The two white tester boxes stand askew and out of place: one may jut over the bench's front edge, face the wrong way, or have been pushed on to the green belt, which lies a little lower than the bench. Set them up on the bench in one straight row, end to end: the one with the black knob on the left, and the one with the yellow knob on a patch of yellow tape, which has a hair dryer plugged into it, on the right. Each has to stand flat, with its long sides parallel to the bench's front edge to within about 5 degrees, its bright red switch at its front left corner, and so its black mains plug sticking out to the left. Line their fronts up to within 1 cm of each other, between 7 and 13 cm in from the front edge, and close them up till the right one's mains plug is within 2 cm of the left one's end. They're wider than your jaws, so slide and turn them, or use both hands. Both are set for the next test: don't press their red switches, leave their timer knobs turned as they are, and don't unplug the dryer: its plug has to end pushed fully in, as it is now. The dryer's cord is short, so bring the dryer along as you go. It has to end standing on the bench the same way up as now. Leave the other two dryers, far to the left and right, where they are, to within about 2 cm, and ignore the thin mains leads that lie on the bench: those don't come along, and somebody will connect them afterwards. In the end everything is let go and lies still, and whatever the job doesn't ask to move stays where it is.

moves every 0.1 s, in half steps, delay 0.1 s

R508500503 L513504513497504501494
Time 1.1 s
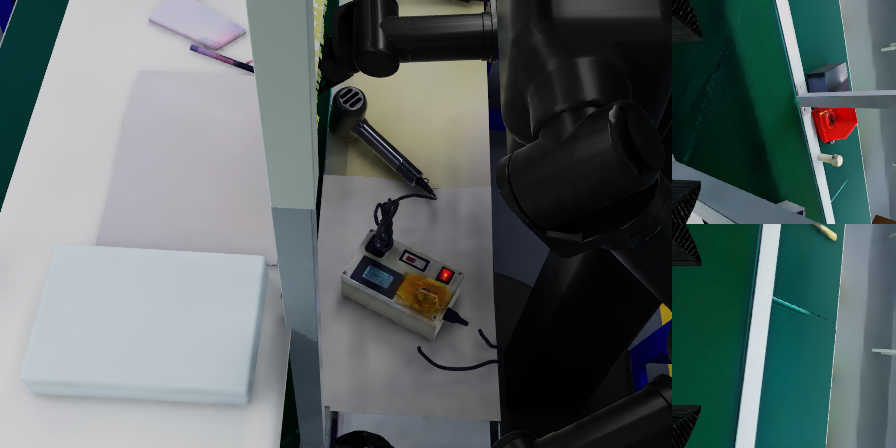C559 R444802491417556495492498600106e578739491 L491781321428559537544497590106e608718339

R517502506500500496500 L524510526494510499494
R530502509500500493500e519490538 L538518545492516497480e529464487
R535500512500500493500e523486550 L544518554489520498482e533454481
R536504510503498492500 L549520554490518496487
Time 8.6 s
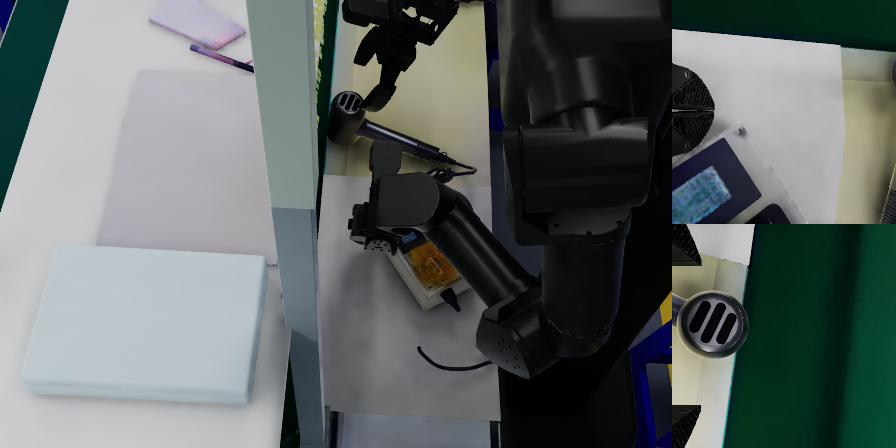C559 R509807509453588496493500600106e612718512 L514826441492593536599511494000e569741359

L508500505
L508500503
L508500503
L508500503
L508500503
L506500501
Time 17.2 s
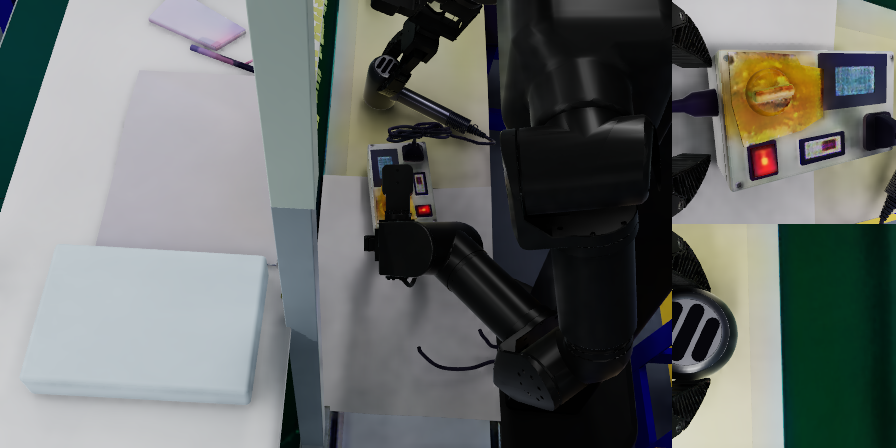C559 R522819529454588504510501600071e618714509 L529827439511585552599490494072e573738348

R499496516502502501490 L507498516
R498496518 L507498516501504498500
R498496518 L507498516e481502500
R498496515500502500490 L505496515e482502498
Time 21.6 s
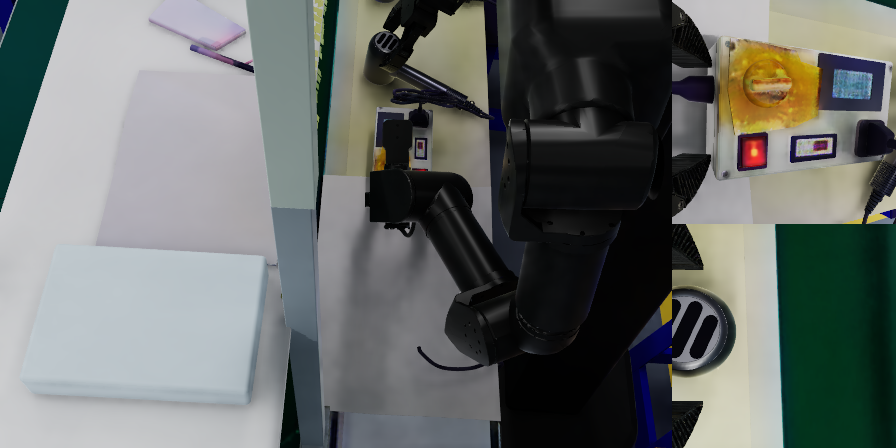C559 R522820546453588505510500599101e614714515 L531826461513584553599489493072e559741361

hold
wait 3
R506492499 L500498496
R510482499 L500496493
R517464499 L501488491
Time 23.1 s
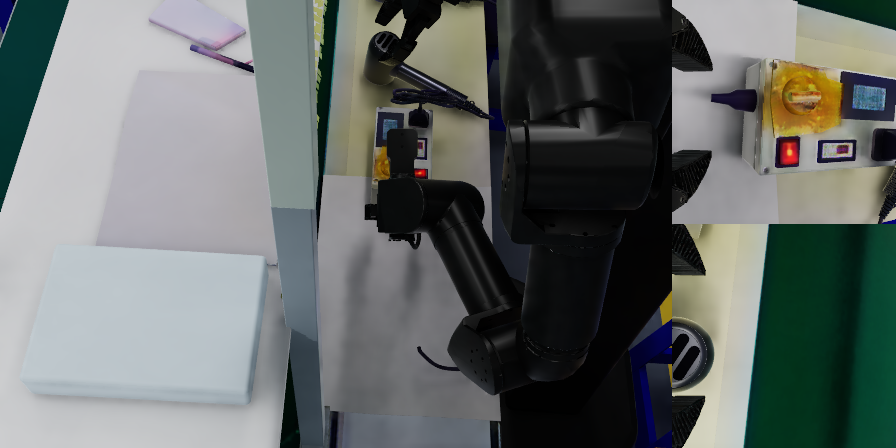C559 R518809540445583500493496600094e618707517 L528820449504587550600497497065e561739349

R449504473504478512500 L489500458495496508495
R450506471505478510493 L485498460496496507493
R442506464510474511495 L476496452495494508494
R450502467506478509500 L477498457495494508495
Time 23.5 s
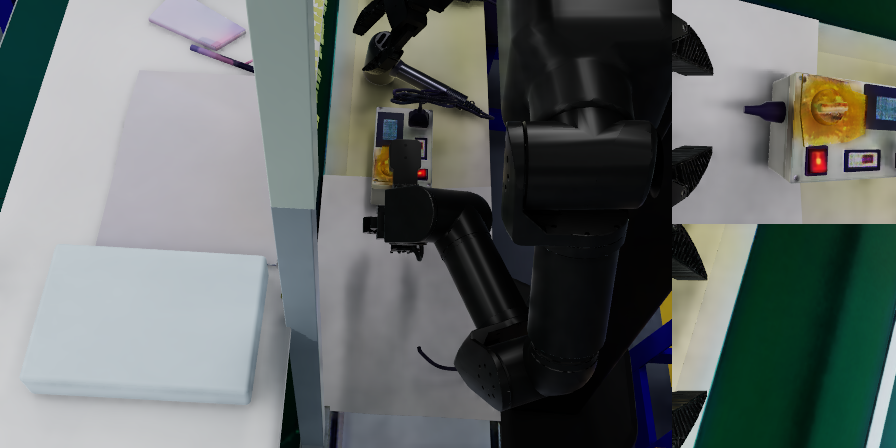C559 R509810535439579494479491597088e614709520 L525820441498588547600502500058e562738344

R451504465506478509493 L477496462496494507493
R443506462510474511494 L471496456496494510494
R449504464505478510495 L471498459496496510495
R452506463506478509492 L474498463496496507493
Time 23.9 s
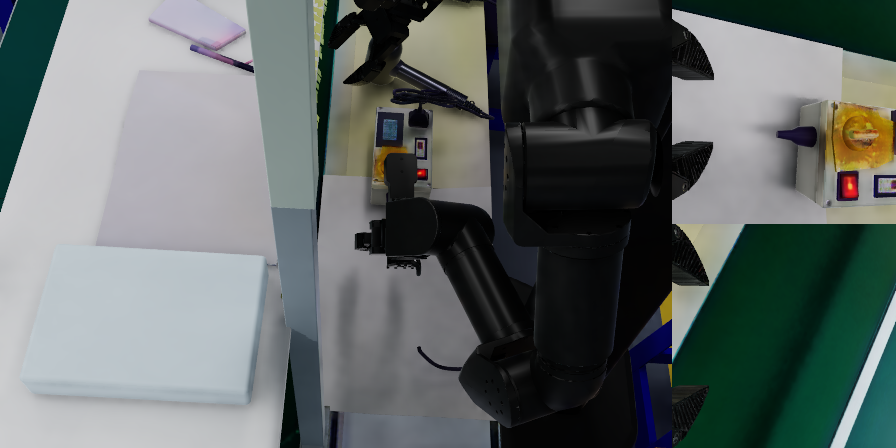C559 R497811527435575487462483591080e607713524 L520819431490590544600509503051e563736338

R448508458509474508494 L466496460495496508494
R452504460507476507495 L468498461496496507500
R453504459507476507493 L468498464496496507494
R450506452509474508494 L465496462496494510495
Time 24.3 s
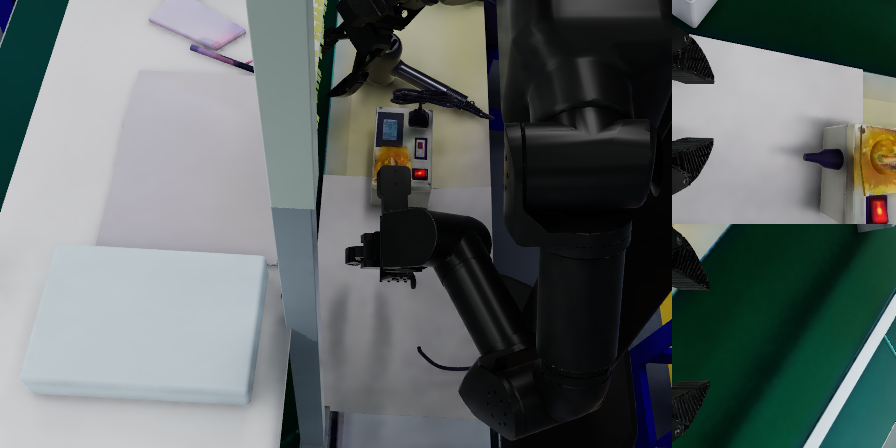C559 R488813519434573480449476582073e600716526 L514819424485590541599514505045e563734334

R454504457507476507495 L467498466496494507500
R455506455508476505492 L467498466496496507495
R452508452510474506494 L461496464496496507495
R455504451507476507495 L460496466496496507500
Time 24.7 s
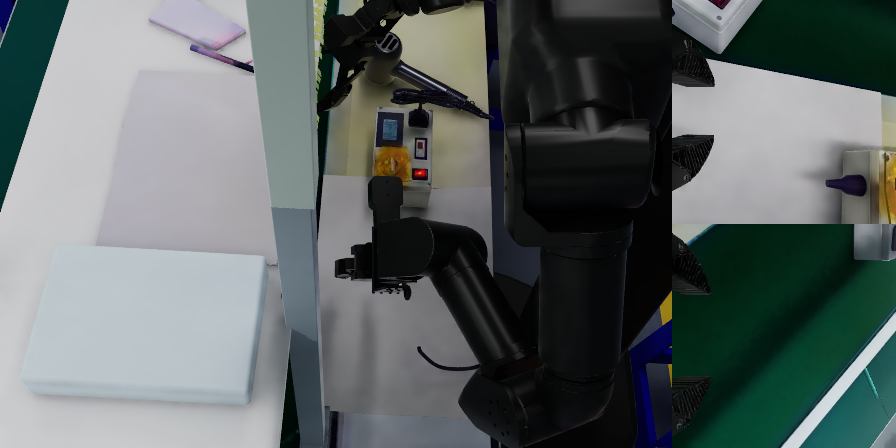C559 R481814511435571474438469572066e593719527 L508818418480590538598519508040e563733331

R457506452507476504493 L461496469497496508500
R456508446510474504494 L459496467497496508500e503496492
R456504449508476505495 L462498467496496507500
R460504447508476503500 L463500468497496505500
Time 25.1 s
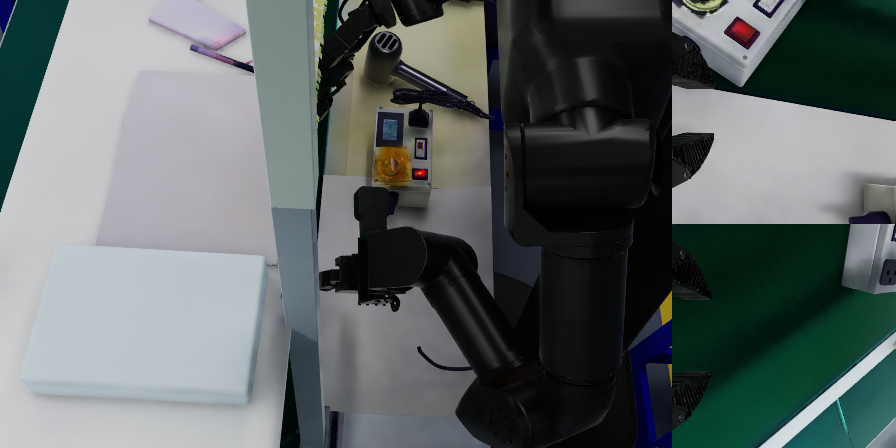C559 R473816501438571467427463558059e583722527 L500817412474590535597524510038e562731329

R460508440509474501500 L462500467496496507500
R459506441506476501500 L457500466496496507500
R461506441506476501500 L458498469496496507500
R463508439508474503500 L455498467496496507500
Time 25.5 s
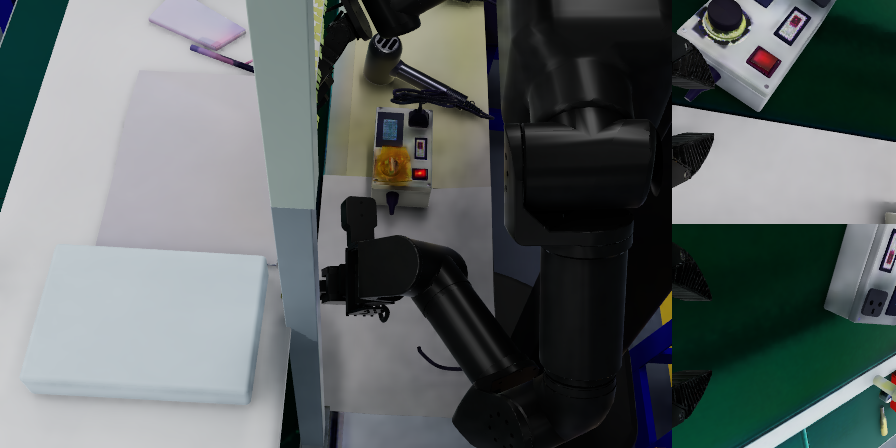C559 R465818488445574460417460540058e572726525 L492817405469590532595529511038e561730327

R462506436506474501500 L457498471496496507500
R465508438506476499500 L455498470496496507500
R465506436506476499500 L455498470497498505500
R467506432504474500500 L455498470497498505500
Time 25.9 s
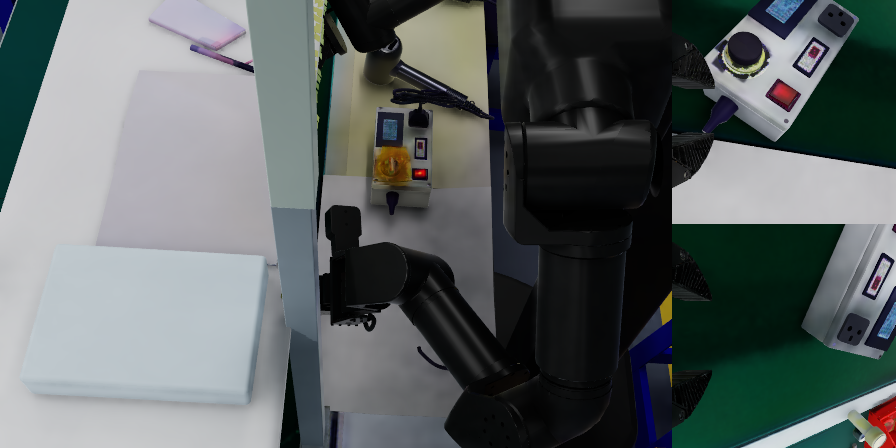C559 R459820475454576454411460523058e561728521 L484817400465589529594533512038e559730327

R468506438504476500500 L462498474497496505500
R473508448506480499500 L472500480
R478504456503484499500 L477500484498498503500
R483502463503488499500 L479498485
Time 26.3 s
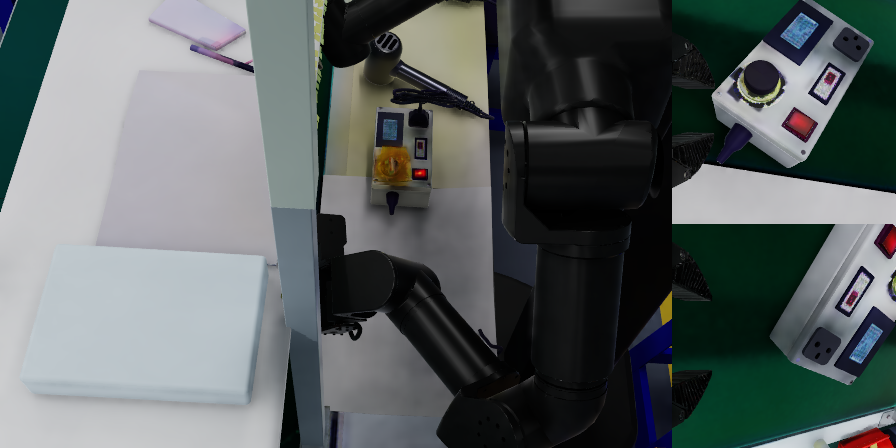C559 R455822465461577450409460509058e552730516 L479817396463589528593535513038e557729326

R486504473503490499500 L483498489
R488502481502492501500 L488500493
R491502488503494499500 L493500493499498502500
R492500486501494498500 L493500493
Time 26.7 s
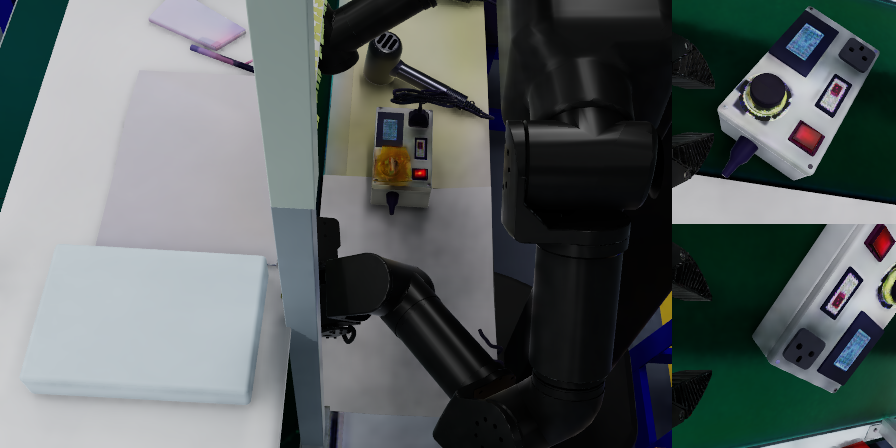C559 R453823461465578449408460503058e547730513 L477816395461588527592536513038e556729326

R491500485 L493500493
R493500489502496501500 L492500495
R496502488 L492500495
R494500487500494500500 L492500495
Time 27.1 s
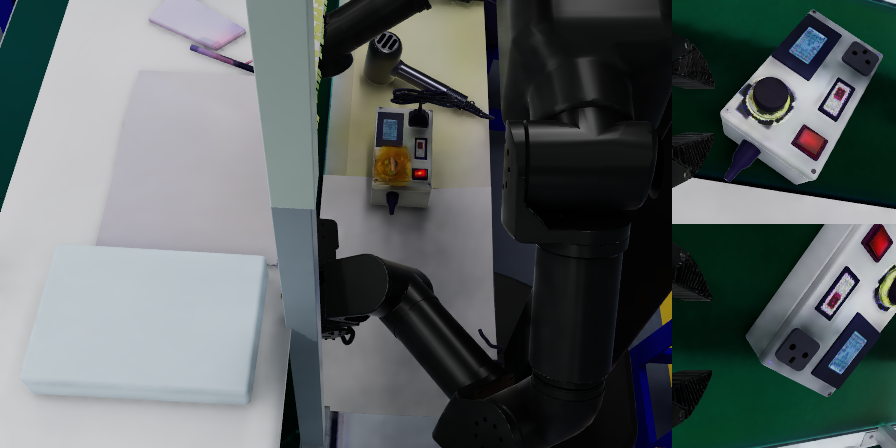C559 R452823458466579449408461500058e544730511 L476816394461588526592537514038e556729326

R493500489 L494500494
R492498495 L496500495
R498500496 L498500496
hold
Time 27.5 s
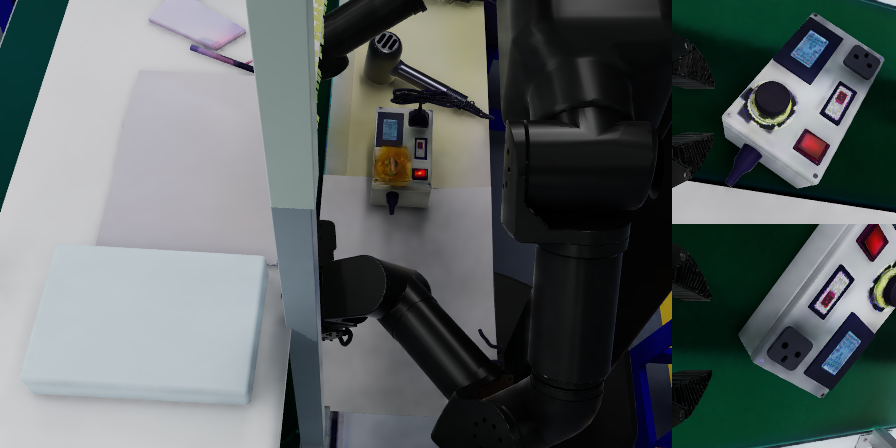C559 R451823456468579448408461498058e542730510 L475816394461588526592537514038e555729326

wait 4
R494504487 L496514500
R493508474 L494526499
R491514454 L489540503
R490518444 L486548510
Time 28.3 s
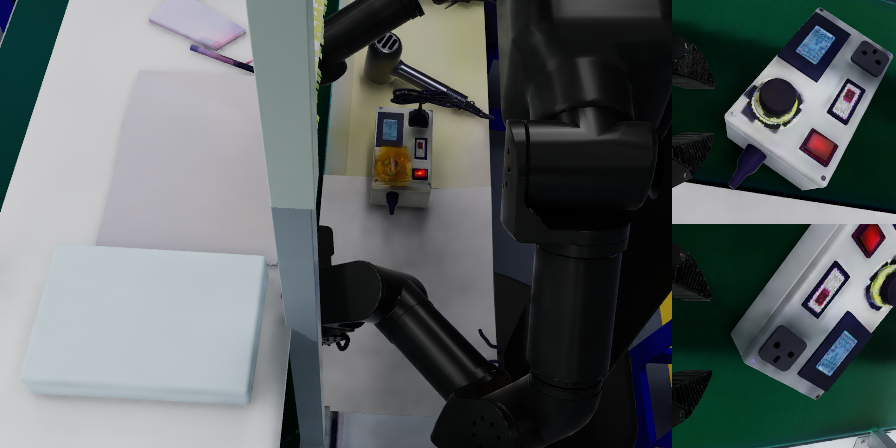C559 R450825452468579448408461497058e541731507 L473821393461588526592537514038e555730327

R493512446 L490536520
R496506457 L495518527
R502502466 L492502535502502504500
R509500463498498499500 L491494534
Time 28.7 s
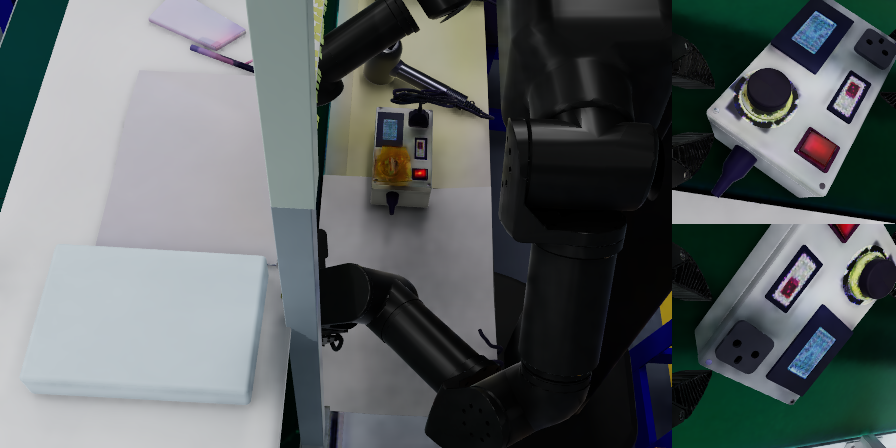C559 R449827443468579448408461498058e538732501 L472826396461588526592537514038e553732331

R516496463497494498500 L491490534504504505500
R523496455495492497500 L487482539506504506500
R526496450492492497500 L486480541507504507500
R529494445492490497500 L484476544508504505500
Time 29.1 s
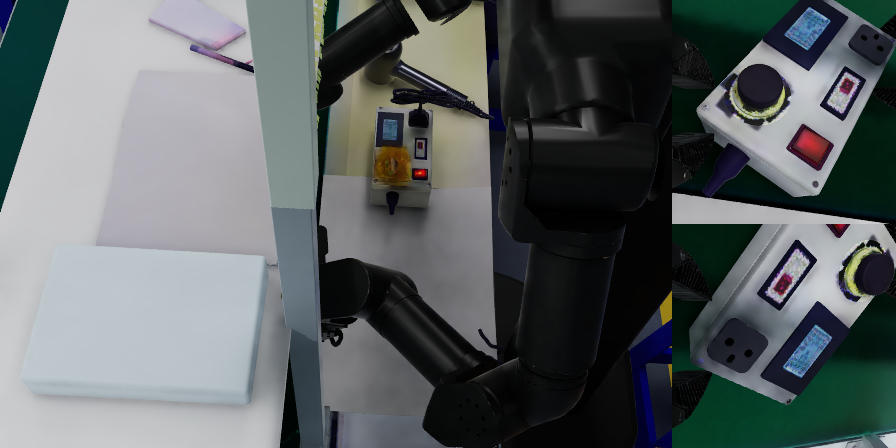C559 R449827443467579449408461498058e538732500 L472827397460588525592537513038e553733333

R528488444492490497500 L481472545509504508500
R525482440491490499500 L479466546509506508500
R524474442491490499500 L479458546509504508500
R528474447490490496500e505500510 L477450545509504508500
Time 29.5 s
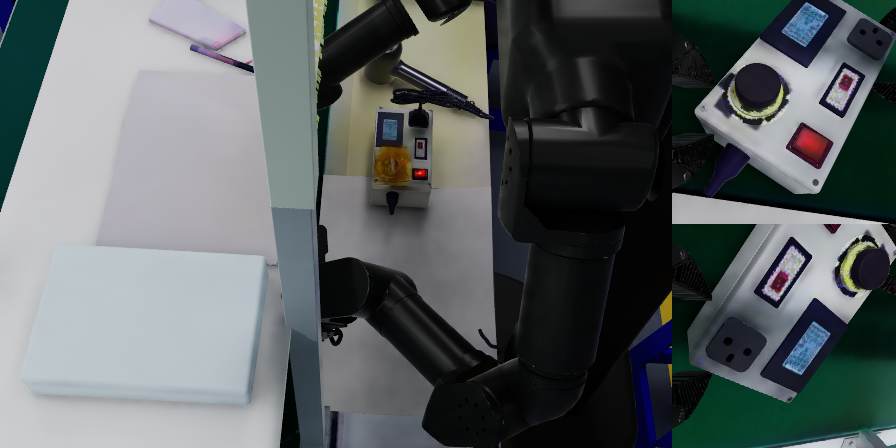C559 R448824441467579448408460498059e538732501 L472826398461589525592536513039e552733333

R530476455492490497500e508498514 L473442544510504511500
R531478458494490499500 L469438542509504512500
R532480456495490497500 L470444538509504512500
R536486457493490496500 L471448539509504512500
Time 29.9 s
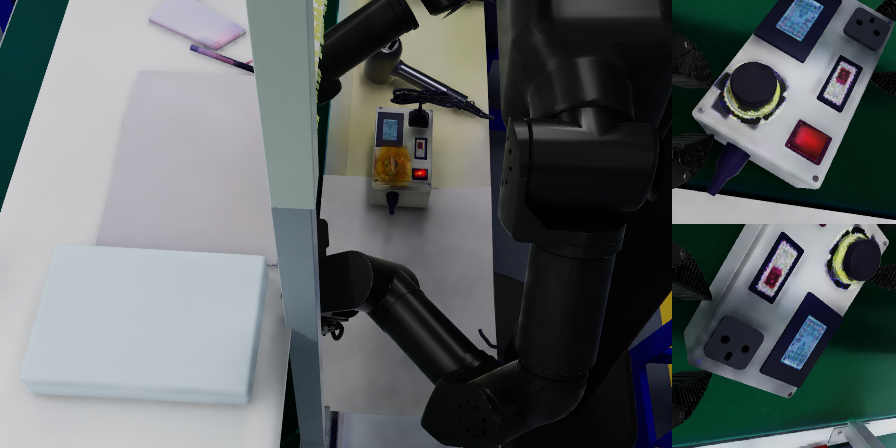C559 R447820440467578448408460498059e539731503 L473823398462589526592536513039e553732332

R534492457493490496500 L470454538509504512500
R533496459493492496500 L468456537507504511500
R533498459493492496500 L468458537507504511500
R531498458493492496500 L467460538509504512500
